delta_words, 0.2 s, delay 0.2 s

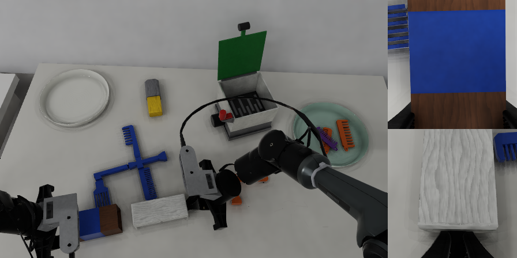R -2 665 198, -59 80 -11, -20 -1 98, 13. L -260 654 146, 29 95 8, 22 1 -98, 52. Camera 688, 0 86 51, 100 0 0

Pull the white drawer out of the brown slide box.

R close 13 L down 1 near 2 tipnear 1 open 22
